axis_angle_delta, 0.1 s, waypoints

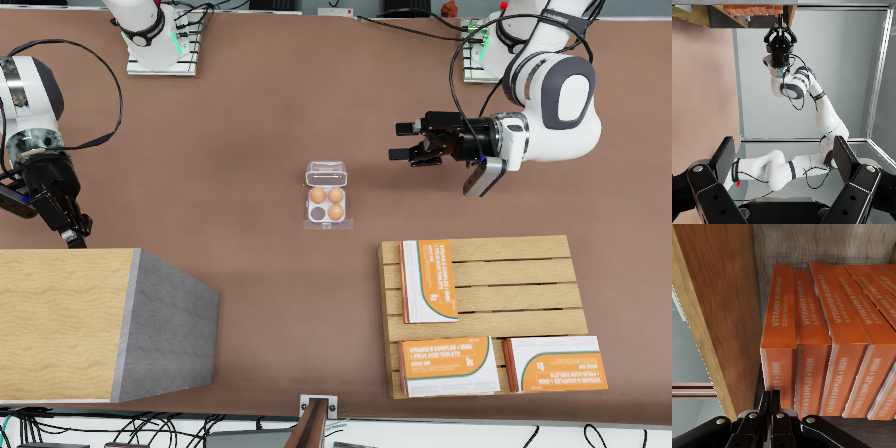R 715 -389 398, 85 52 1, 1 1 -100, 5. L 512 128 407, 7 -100 1, 0 1 100, 87. Camera 876 35 1040, -32 0 -95, -2 100 0

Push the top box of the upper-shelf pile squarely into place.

right position: 0.4 0.1 -0.6; rotation: -0.33 0.93 -0.16 0.9; gripper: 0.4
left position: 0.0 0.0 0.0; rotation: 0.47 0.83 -0.30 0.3; gripper: 8.8
